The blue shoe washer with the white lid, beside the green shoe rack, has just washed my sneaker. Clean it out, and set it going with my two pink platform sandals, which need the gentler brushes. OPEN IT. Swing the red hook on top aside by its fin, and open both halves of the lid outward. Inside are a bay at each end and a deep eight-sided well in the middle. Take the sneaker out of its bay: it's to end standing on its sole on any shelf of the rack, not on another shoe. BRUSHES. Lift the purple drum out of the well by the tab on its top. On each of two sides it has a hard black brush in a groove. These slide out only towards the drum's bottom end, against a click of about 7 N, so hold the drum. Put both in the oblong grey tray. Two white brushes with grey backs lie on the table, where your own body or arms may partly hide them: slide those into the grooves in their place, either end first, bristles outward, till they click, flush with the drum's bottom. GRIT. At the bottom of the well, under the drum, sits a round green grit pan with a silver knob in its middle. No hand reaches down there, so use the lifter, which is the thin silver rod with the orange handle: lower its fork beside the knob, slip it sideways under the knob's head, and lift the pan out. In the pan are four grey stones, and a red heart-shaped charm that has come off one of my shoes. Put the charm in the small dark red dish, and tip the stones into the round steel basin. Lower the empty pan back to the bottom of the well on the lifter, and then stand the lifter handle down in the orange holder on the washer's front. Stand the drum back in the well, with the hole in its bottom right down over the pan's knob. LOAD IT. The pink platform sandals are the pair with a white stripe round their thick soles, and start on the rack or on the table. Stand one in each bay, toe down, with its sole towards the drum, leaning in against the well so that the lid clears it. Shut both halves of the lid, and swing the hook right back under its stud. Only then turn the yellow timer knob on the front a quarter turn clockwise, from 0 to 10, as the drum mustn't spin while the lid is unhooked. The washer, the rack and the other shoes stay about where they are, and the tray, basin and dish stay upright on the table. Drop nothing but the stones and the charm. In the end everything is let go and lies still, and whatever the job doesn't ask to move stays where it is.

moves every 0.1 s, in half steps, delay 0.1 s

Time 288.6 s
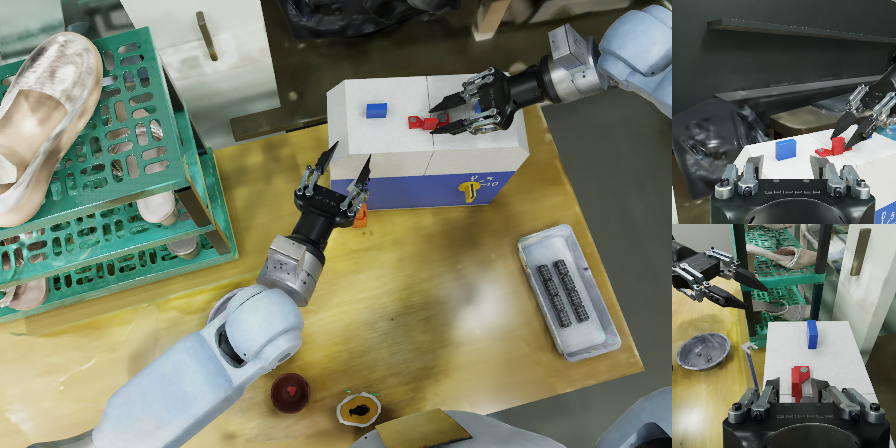C574 R542708353421561497496499600034e641624282 L510704339537522590593497462051e410705217

R520464487512528516500
R511480470509530517500
R507480469511530520500
R504486459511530520500
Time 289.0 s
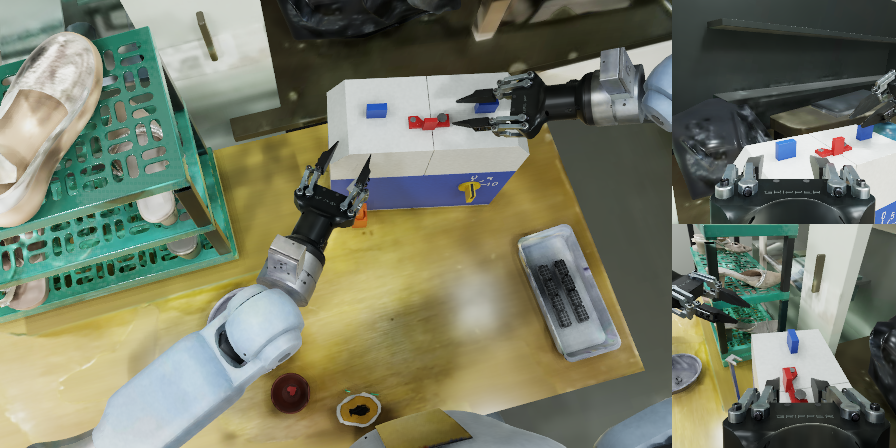C574 R548702352417551522520491597034e656639261 L510704339537522590593497462051e410705217

R505496454509532517500
R499504448511530518500
R494506448513532520500
R503520447512532516500e470622362
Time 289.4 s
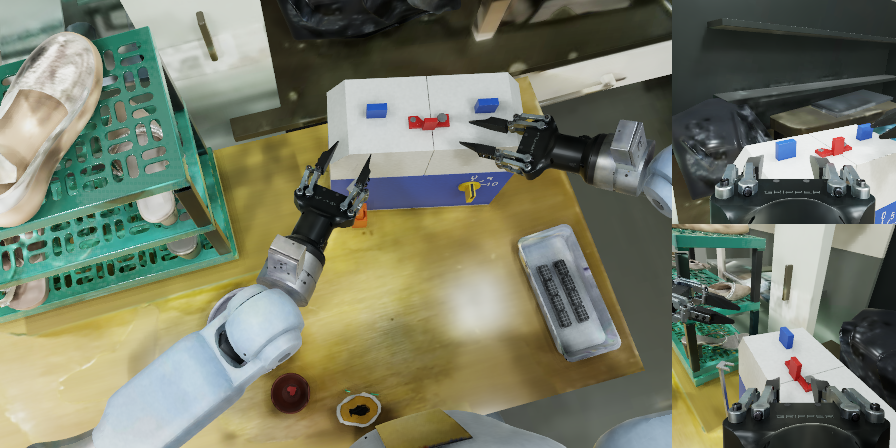C574 R551706344421539546545488588034e664677235 L510704339537522590593497462051e410705217

R506540443509530511500e468570368
R500532456504520507500
R501534461503520509500
R509542461508526509500
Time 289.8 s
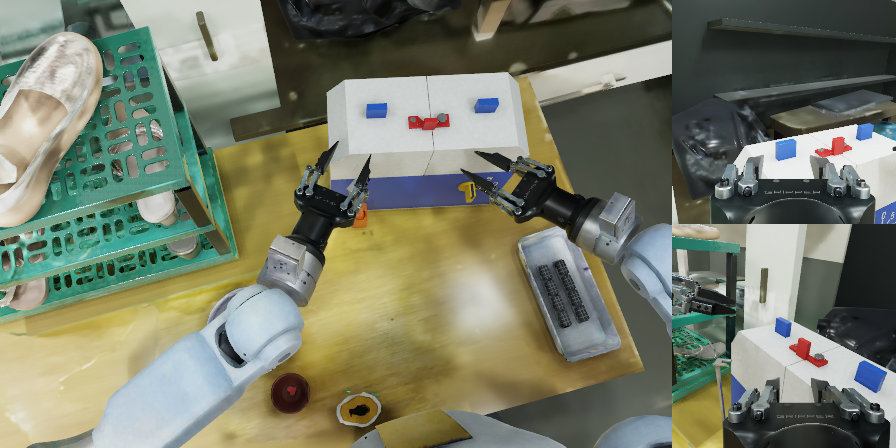C574 R554713337429532563562485577034e657692212 L510704339537522590593497462051e410705217

R502546459503520509500
R502542465504520507500
R510554467504526507500
R504556464502522509500
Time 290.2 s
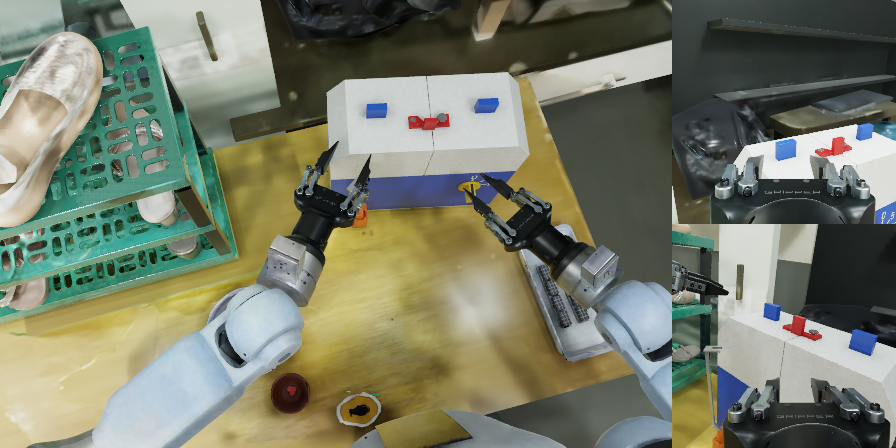C574 R557724330441526576576486563034e649697195 L510704339537522590593497462051e410705217

R505556470502522509500
R511564476502528507500
R509562478500524506500
R508562488502524509500
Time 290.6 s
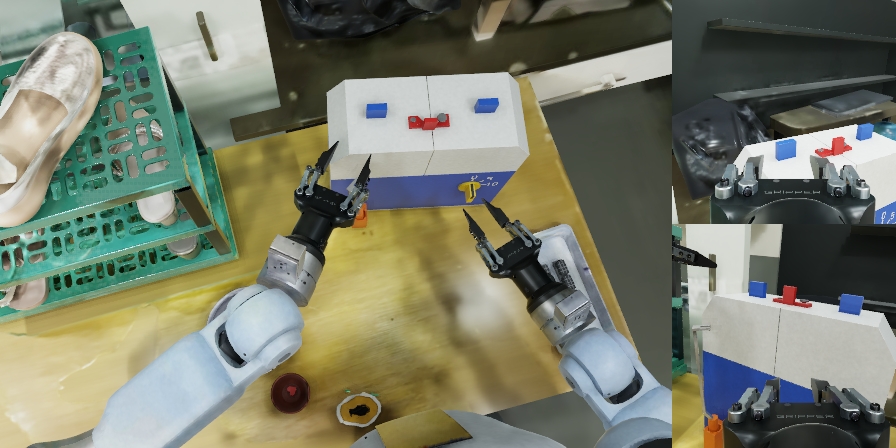C574 R559735325454522586586489549034e639701183 L510704339537522590593497462051e410705217

R515566498502530507500e422546460
R509558498500524506500e432540469
R509550511502524509500
R515558525502532509500
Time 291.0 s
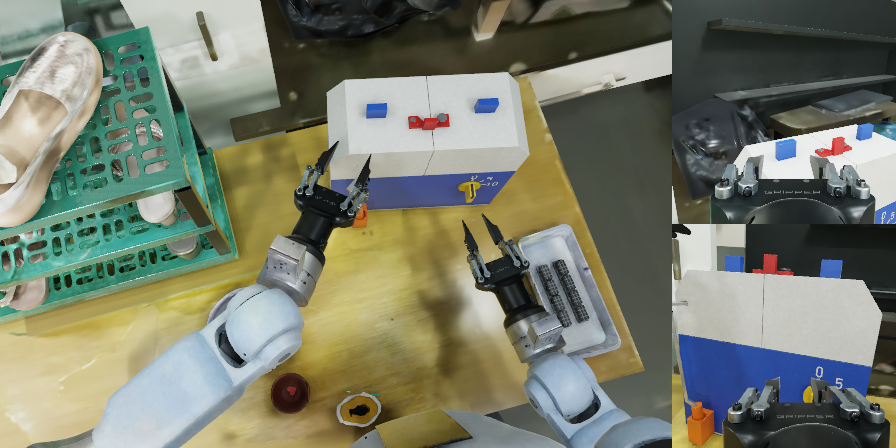C574 R563747325471519594595493531034e626709178 L510704339537522590593497462051e410705217

R507544519500522506500
R505540525500522506500e464542523
R513542535500530506500e458550536
R498534527500520506500
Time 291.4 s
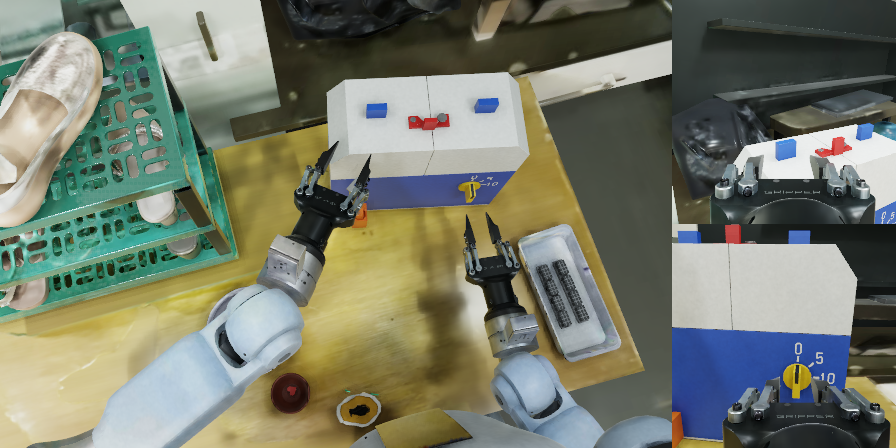C574 R566757330490518598599497511034e617717180 L510704339537522590593497462051e410705217

R495516530501508502500
R497510537e519522549
R497506539e530520555
R495504532
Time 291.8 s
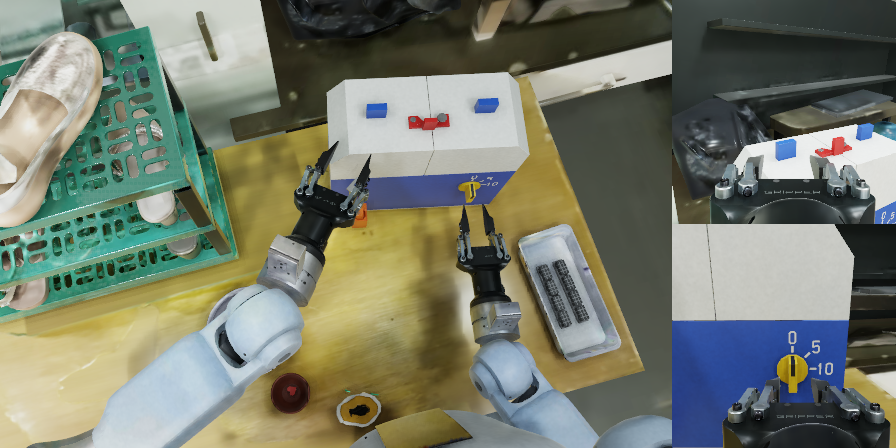C574 R566760337494518598600498507034e615723186 L510704339537522590593497462051e410705217

R495504524
R496504520
R497502516e517506528
R497500516e521504529
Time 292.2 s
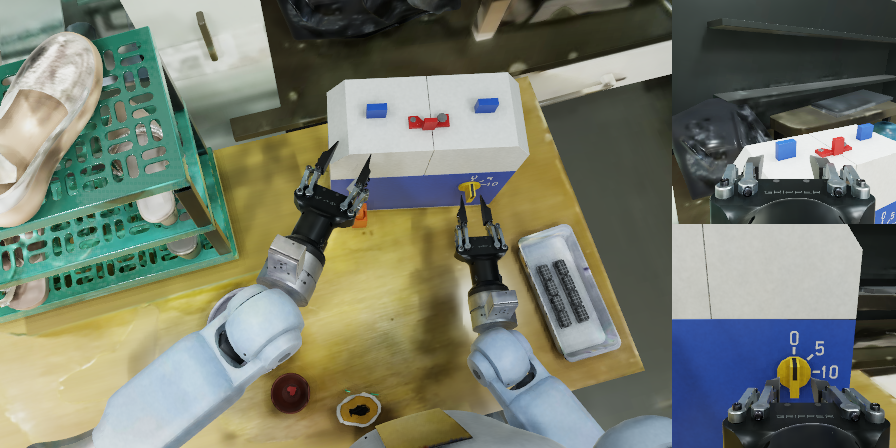C574 R566762340494518598600498507034e616725191 L510704339537522590593497462051e410705217

R495498515
R496500513
R498502514
R497498510
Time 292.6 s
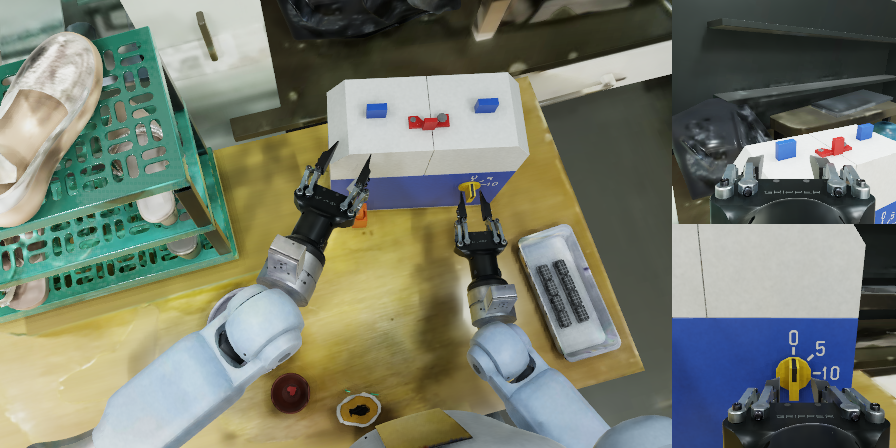C574 R566762343494518598600498507034e618726195 L510704339537522590593497462052e410705217

R496496505e509500513
R497498503e509500511
R497496503
R497496503
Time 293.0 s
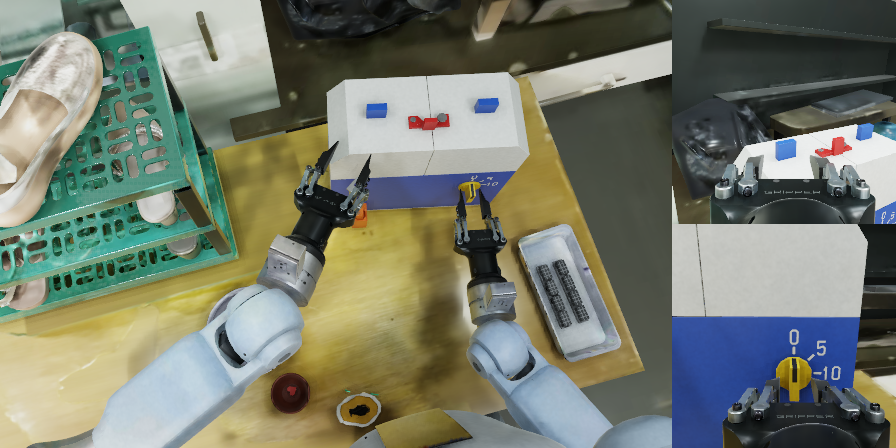C574 R566763343494518598600498507034e619726196 L510704339537522590593497462052e410705217

R497494503
R497494503
R497496503
R497496503
R497494503
R497494503
R497494503
R498494501
R497494503
R498496501502500501473
R498496501502500501473
R499496502500500500482
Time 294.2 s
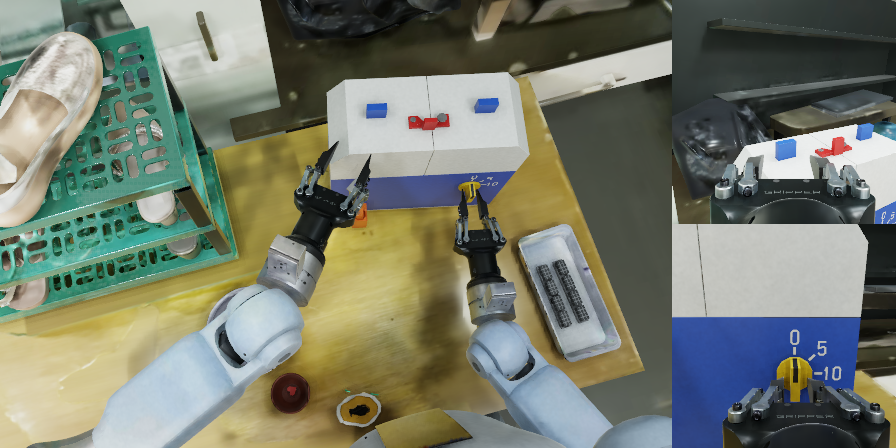C574 R565762343493518598600498507010e619726196 L510704339537522590593497462052e410705217

R499496502
hold
hold
R499496502501500517500
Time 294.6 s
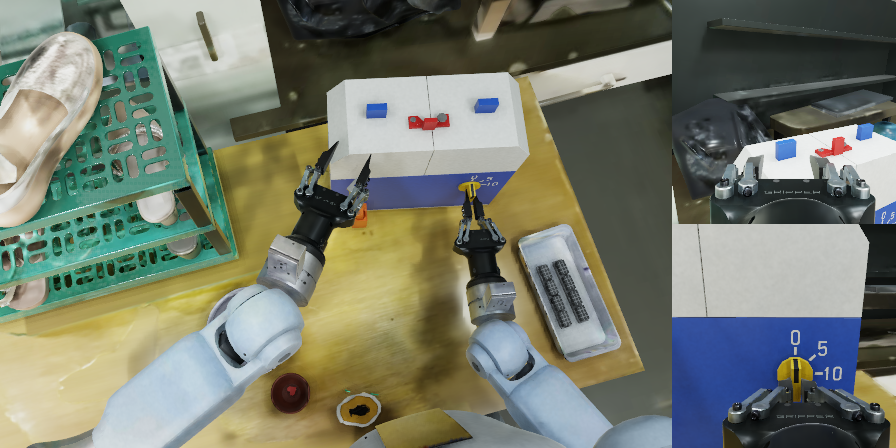C574 R565763343493518598600498507010e619726196 L510704339537522590593497462052e410705217

R499498502501500534500
R499498502499500537500
R499496502499500537500
R502496501499500537500
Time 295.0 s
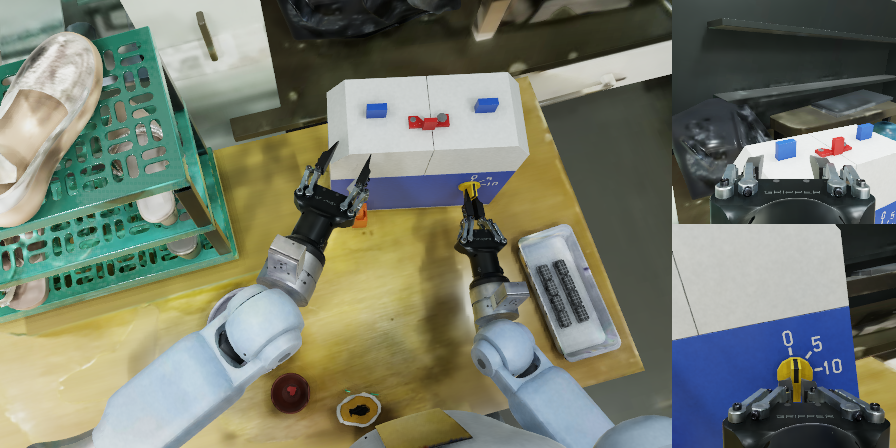C574 R565762343489517598597525507010e619726195 L510704339537522590593497462052e410705217

R502498501499500537500
R502498501499500537500
R502498501499500537500e506496500
R502498501498500535500e508496502
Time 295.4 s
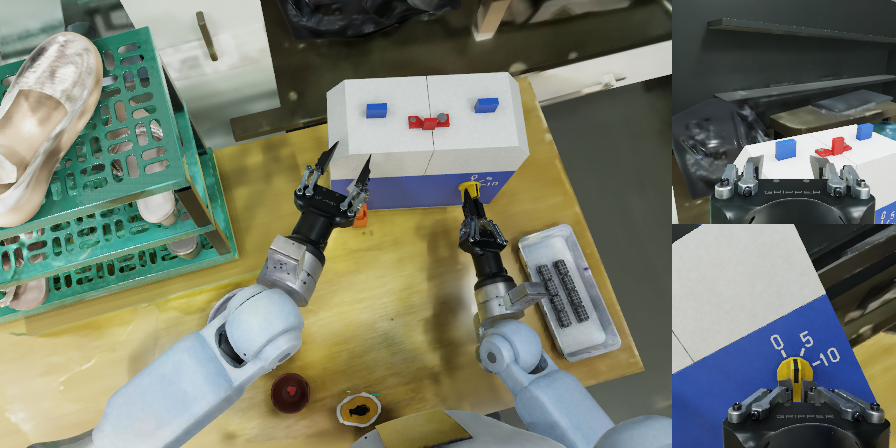C574 R565762343484515598585552506010e619725193 L510704339537522590593497462052e410705217

R502498501498500535500
R502498501499500537500
R504498501499502537500
R504498501500502535500
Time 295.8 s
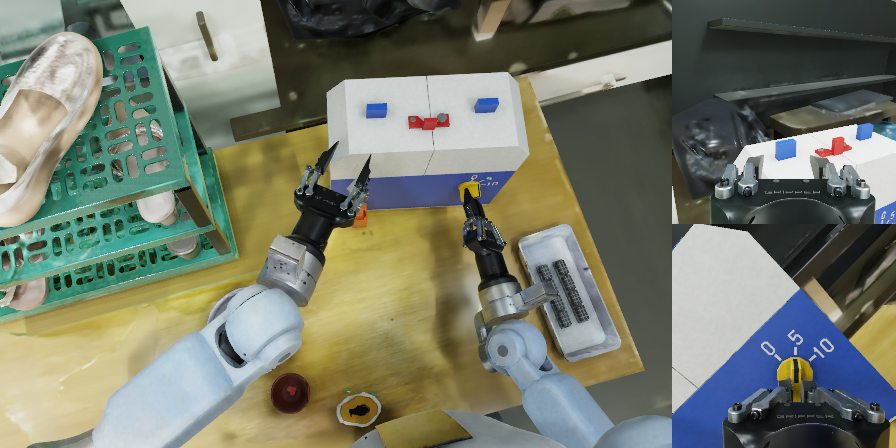C574 R565762343480511597568573505010e619725193 L510704339537522590593497462052e410705217

R504498501500502535500
R504500501499500537500e501500502
R504500501497500537500e505500504
R504500501498500535500
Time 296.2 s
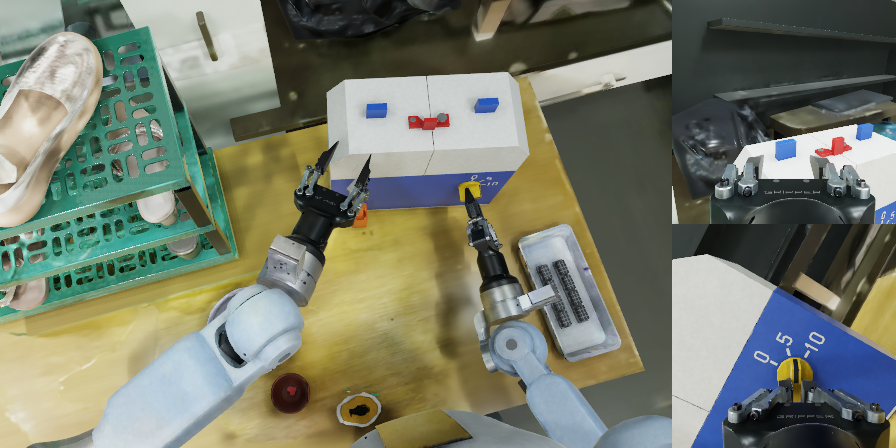C574 R565762343478507597544590504010e617725192 L510704339537522590593497462052e410705217

R504500501499502537500
R504500501499502537500
R504500501497502537500e499502504
R504500501497500537500e504502507
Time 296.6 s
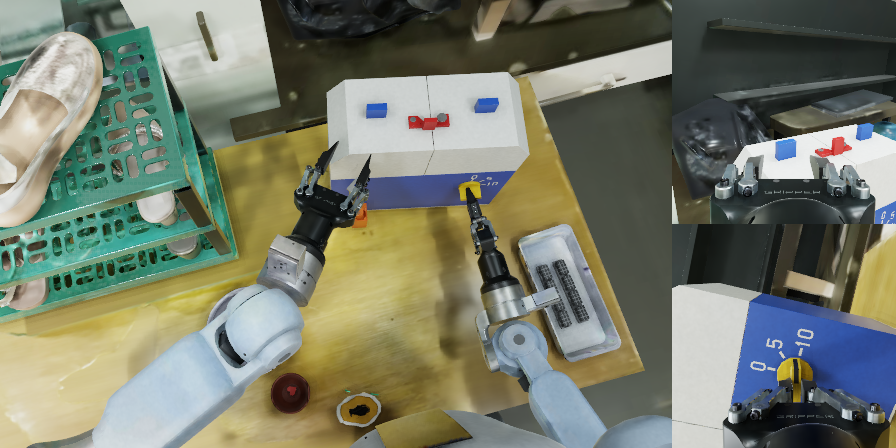C574 R564762343477502597517599502010e615726192 L510704339537522590593497462052e410705217

R504502501498500535500
R504502501501502519500
R504502501
R504502501e507498504
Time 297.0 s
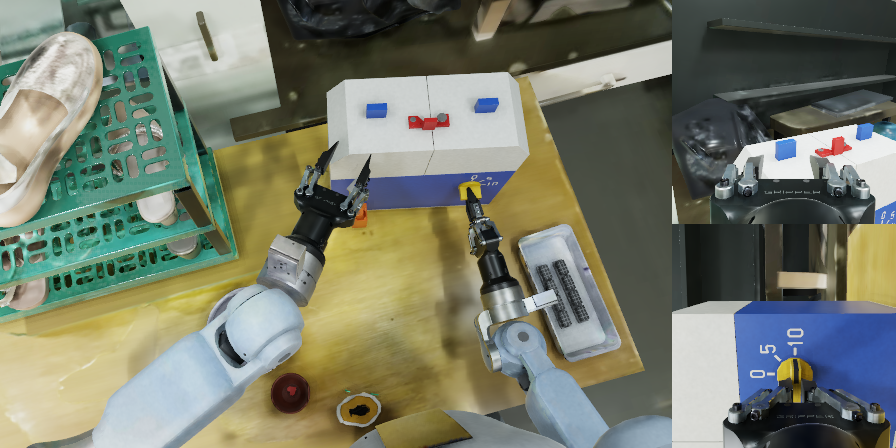C574 R564762343477498597501600502010e614727192 L510704339537522590593497462052e410705217

R504502501e507498504
R504502501
R504502501
R504502501
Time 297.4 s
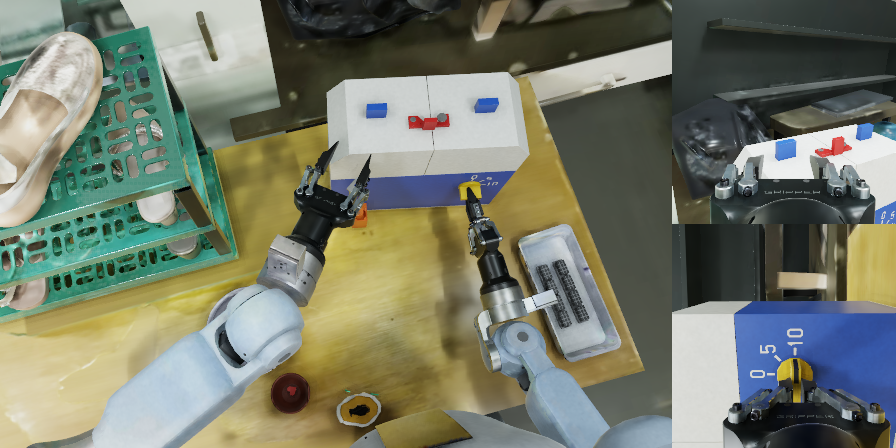C574 R564762343477498597501600502010e615727193 L510704339537522590593497462052e410705217

R504502501
R504502501
R504502501
R504502501
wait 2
R504502501498500499521
R504502501498500499521
R500498500500500500516
R498492501502500501505
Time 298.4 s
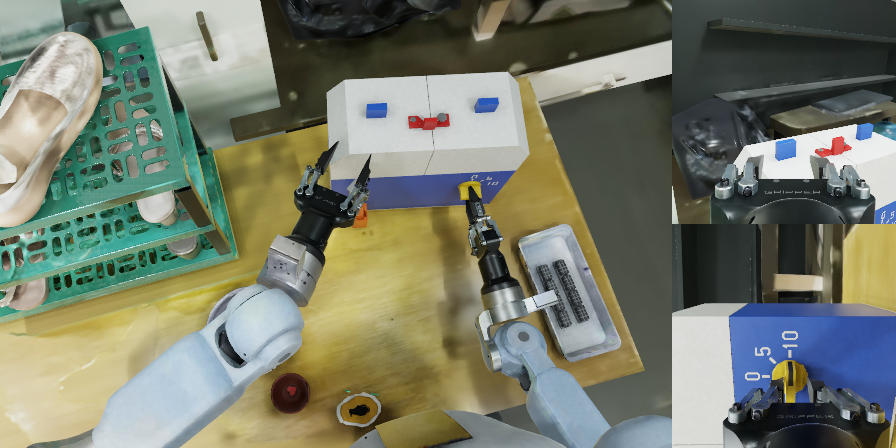C574 R565763343477500597502600501029e615726193 L510704339537522590593497462052e410705217

R496492501
R496492501
R496492501
R502486471
R510482447
R511492436
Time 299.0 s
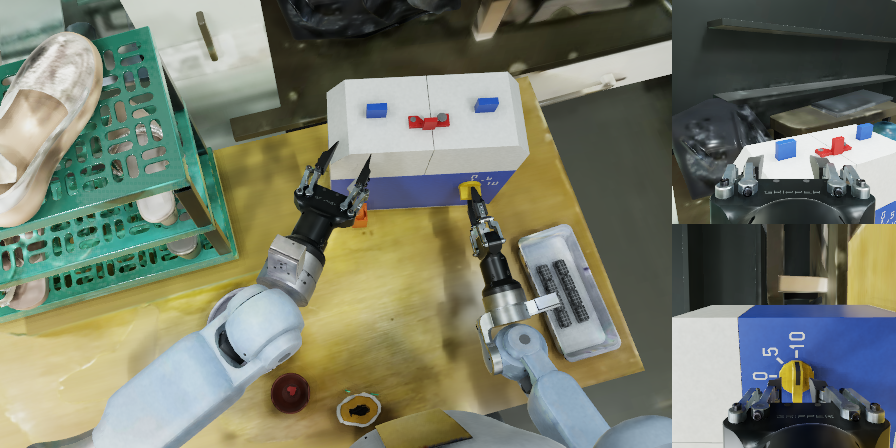C574 R567761339478498597501600502030e616724190 L510704339537522590593497462052e410705217

R506496460
R503494468e527476487
R504494466e531474488
R500498465
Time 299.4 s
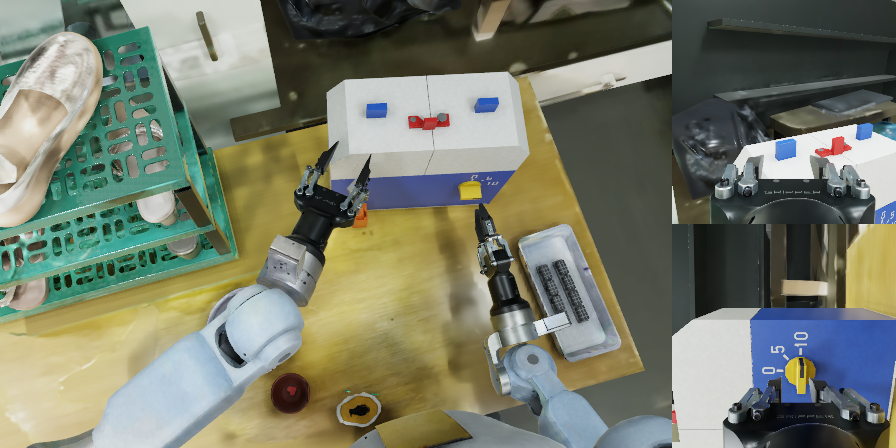C574 R569759332478498598502600502030e620719185 L510704339537522590593497462052e410705217

R498500470
R500498477
R502500480
R501500482
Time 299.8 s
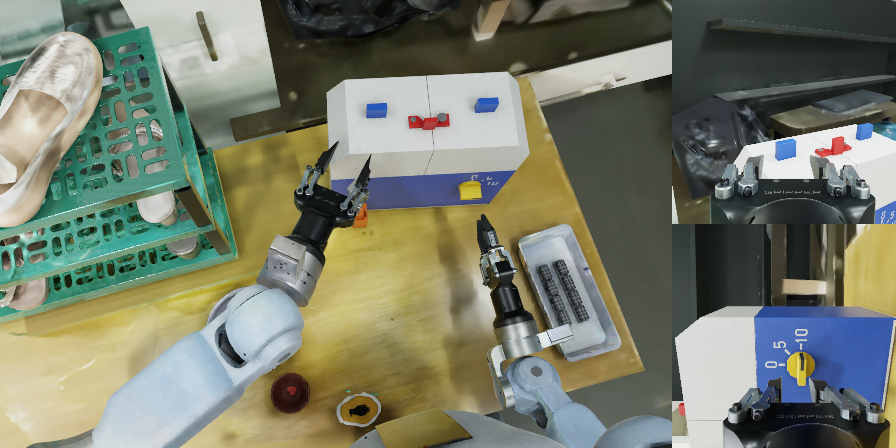C574 R569759327478498597502600502030e622716182 L510704339537522590593497462052e410705217

R501500484
R500498485e515488498
R501498484e517486499
R496500486
